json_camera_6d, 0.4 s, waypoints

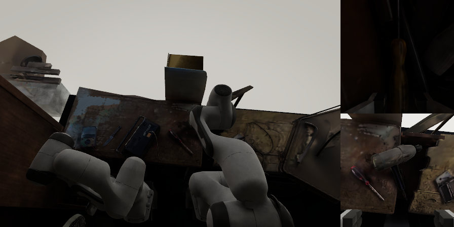R 211 34 1032, 1 46 89, 100 0 -1, 78. L -437 557 1246, 2 70 72, 31 -69 66, 29. Camera 1247, 0 -45 -89
{"right": {"position": [0.211, 0.034, 1.032], "rotation": [0.001, -0.890, 0.455, 1.000, -0.002, -0.005], "gripper": 0.078}, "left": {"position": [-0.437, 0.557, 1.246], "rotation": [-0.950, -0.211, 0.230, 0.311, -0.685, 0.659], "gripper": 0.029}}

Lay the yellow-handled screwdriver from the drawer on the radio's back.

{"right": {"position": [0.211, 0.034, 1.032], "rotation": [0.001, -0.890, 0.456, 1.000, -0.002, -0.005], "gripper": 0.078}, "left": {"position": [-0.437, 0.557, 1.249], "rotation": [-0.950, -0.212, 0.230, 0.312, -0.683, 0.660], "gripper": 0.029}}
